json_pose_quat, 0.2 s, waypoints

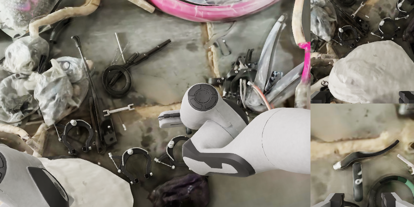R 448 -48 76, 0 -1 -100, -30 -95 1, 42. L 430 367 313, 0 0 -100, -87 -50 0, 77. Camera 284 145 1176, 23 -10 -97, -40 -92 0
{"right": {"position": [0.448, -0.048, 0.076], "rotation": [0.005, 0.988, -0.153, -0.001], "gripper": 0.042}, "left": {"position": [0.430, 0.367, 0.313], "rotation": [0.000, 0.866, -0.499, 0.003], "gripper": 0.077}}

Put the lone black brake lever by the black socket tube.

{"right": {"position": [0.451, -0.048, 0.073], "rotation": [0.003, 0.989, -0.151, -0.001], "gripper": 0.044}, "left": {"gripper": 0.078}}
